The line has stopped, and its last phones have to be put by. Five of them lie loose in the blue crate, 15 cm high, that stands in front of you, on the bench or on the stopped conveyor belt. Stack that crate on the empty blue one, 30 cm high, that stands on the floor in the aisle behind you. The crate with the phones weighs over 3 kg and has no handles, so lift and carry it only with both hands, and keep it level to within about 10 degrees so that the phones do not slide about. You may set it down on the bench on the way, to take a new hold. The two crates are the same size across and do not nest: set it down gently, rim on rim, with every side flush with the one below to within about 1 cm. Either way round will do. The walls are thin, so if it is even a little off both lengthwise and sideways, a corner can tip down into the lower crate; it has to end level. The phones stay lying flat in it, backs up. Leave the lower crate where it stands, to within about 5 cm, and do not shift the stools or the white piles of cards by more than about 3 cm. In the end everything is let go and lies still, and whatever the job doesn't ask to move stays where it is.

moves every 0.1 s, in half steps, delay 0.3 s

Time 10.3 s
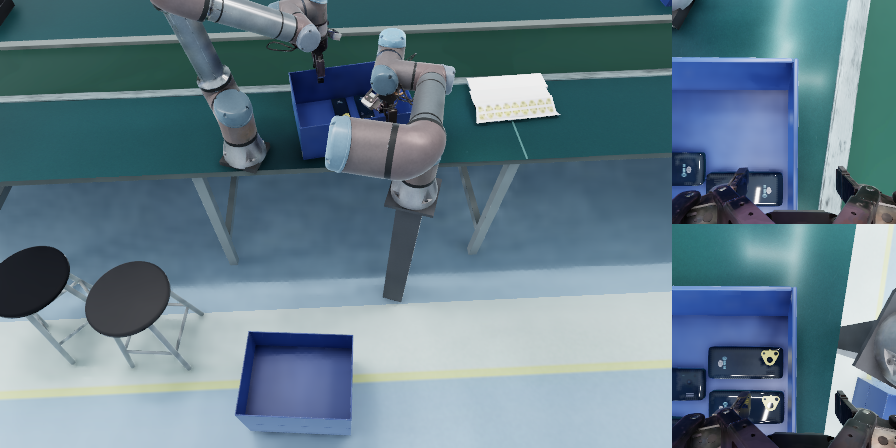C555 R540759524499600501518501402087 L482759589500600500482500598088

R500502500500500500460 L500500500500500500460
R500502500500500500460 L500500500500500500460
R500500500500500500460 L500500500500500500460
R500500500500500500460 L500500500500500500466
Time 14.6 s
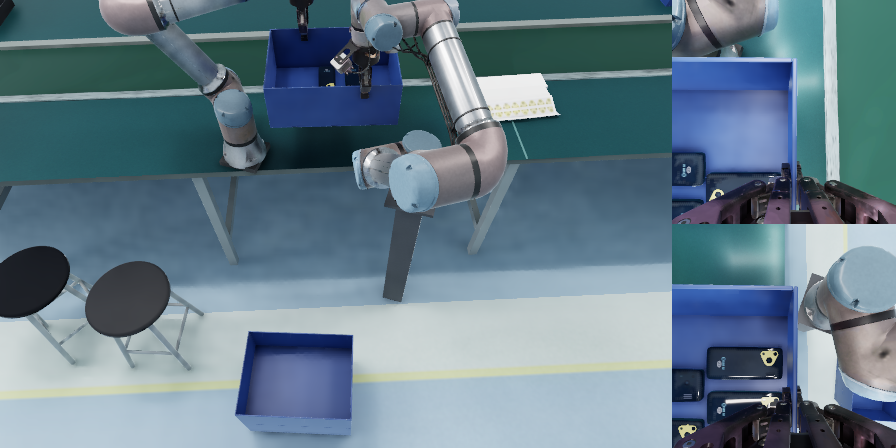C555 R519710500500600500501500400006 L473709574499600499499501600006

R463414406502508501494 L482414418500508498495
R475438430 L487436439
R482458453 L492458459
R492476473 L494474477
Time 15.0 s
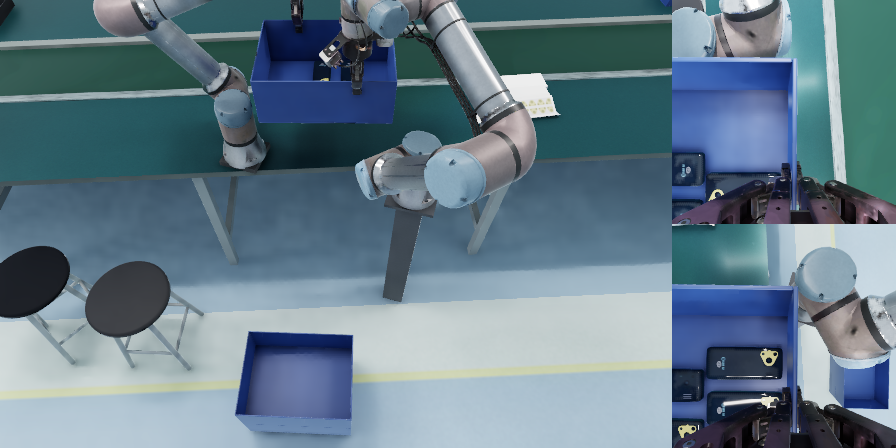C555 R513697489500600500496500400006 L470697565500600500503500600006

R495486487 L497484488
R499492494 L499490496
R500494498 L500492498
R500494498 L500494500
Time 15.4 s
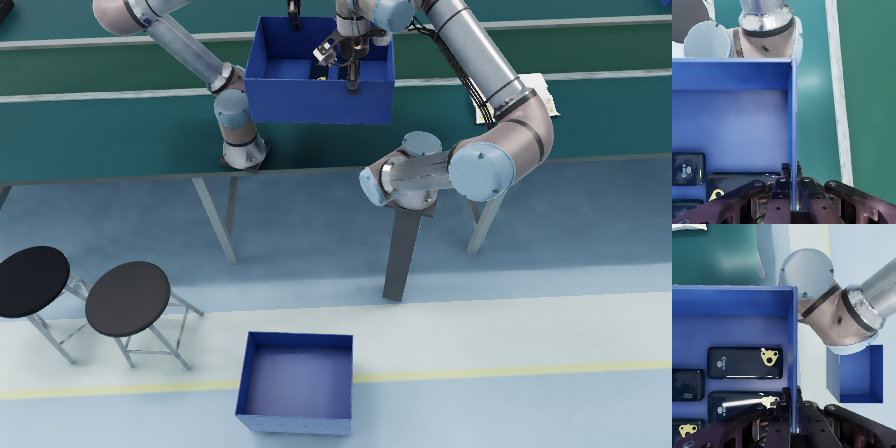C555 R511692482500600500495500400006 L469692559500600499505501600006

R500494500 L500494500
R497490488 L500490490
R495486479 L499486480
R494482468 L497480472
R493480461 L498478466
R492478457500502500494 L499476461501502498495
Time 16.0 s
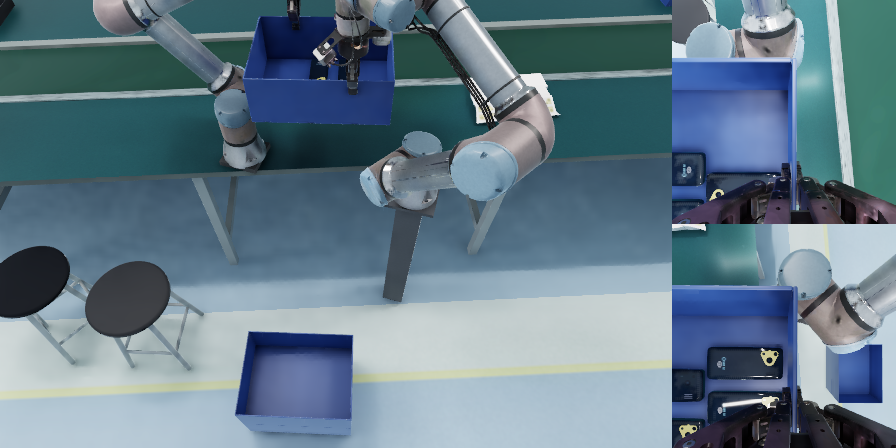C555 R511691481500600500494500400006 L469691558500600499505501600006

R493476454 L498476459
R493476454 L498476459
R492478459 L497478464
R494482458 L499480461
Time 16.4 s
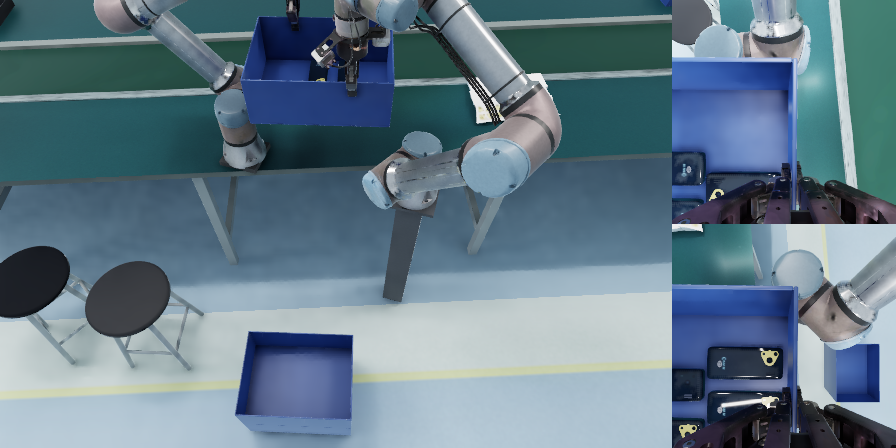C555 R510690477500600500494500400006 L469689554500600499506501600006

R496484458 L498484459
R497488455500502502494 L500486457
R497488453 L501488454500502500495
R497490451 L501488454
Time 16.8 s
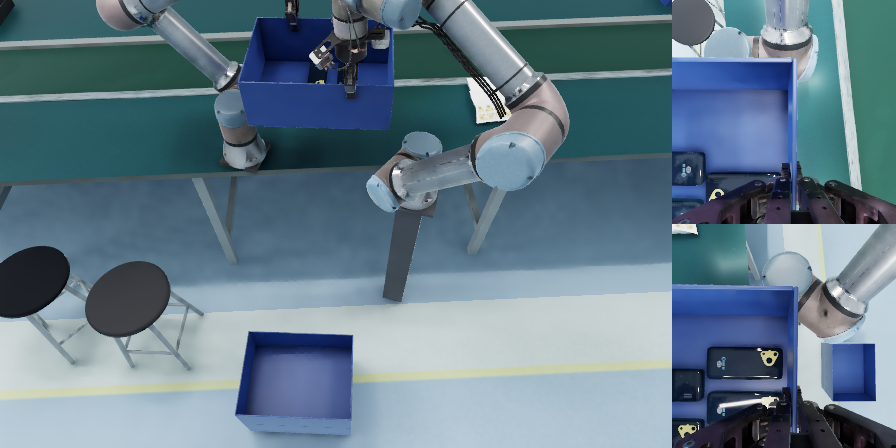C555 R509687472500600500494500400006 L468687549500600500506500600006

R497490451 L501490452
R498490451 L501490452
R497490455 L500490457
R497492455 L500492457
